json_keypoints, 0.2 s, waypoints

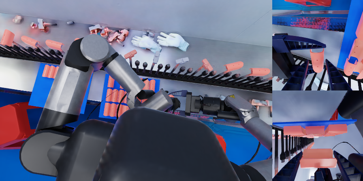R 241 -133 100, -8 91 -41, -100 -9 1, 75. L 242 -132 118, 25 -37 -89, -7 91 -40, 41. Camera 122 20 864, 18 4 -98, 23 -97 0
{"right": {"points": [250.5, -241.6, 149.2, 288.1, -128.5, 99.6, 193.2, -136.8, 100.1]}, "left": {"points": [211.9, -87.5, 225.7, 239.5, -104.3, 106.1, 244.0, -160.2, 130.7]}}

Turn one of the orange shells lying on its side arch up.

{"right": {"points": [250.8, -241.6, 149.3, 283.5, -129.0, 99.8, 198.9, -136.3, 100.2]}, "left": {"points": [211.1, -88.3, 222.8, 238.7, -105.6, 103.5, 242.9, -160.3, 127.4]}}
